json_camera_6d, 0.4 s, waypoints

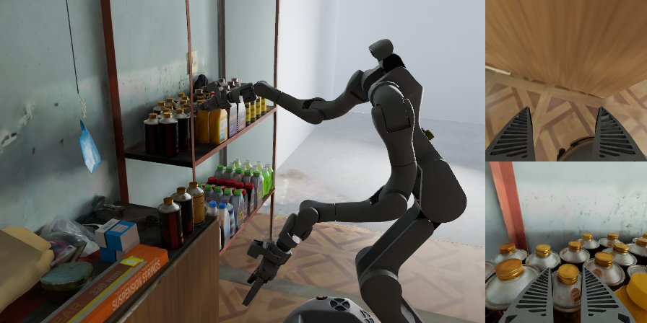R -270 -256 2233, -88 19 43, 35 -33 88, 55. L 20 484 1674, -50 78 37, 14 -35 93, 119. Base. Camera 706, 0 -94 -34
{"right": {"position": [-0.270, -0.256, 2.233], "rotation": [-0.310, -0.925, -0.220, 0.353, -0.327, 0.877], "gripper": 0.055}, "left": {"position": [0.020, 0.484, 1.674], "rotation": [-0.854, -0.516, -0.071, 0.137, -0.354, 0.925], "gripper": 0.119}, "base": [0.000, 0.000, 0.000]}

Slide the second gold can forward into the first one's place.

{"right": {"position": [-0.280, -0.256, 2.239], "rotation": [-0.310, -0.925, -0.220, 0.353, -0.327, 0.877], "gripper": 0.015}, "left": {"position": [0.020, 0.484, 1.674], "rotation": [-0.853, -0.517, -0.071, 0.137, -0.354, 0.925], "gripper": 0.119}, "base": [0.000, 0.000, 0.000]}
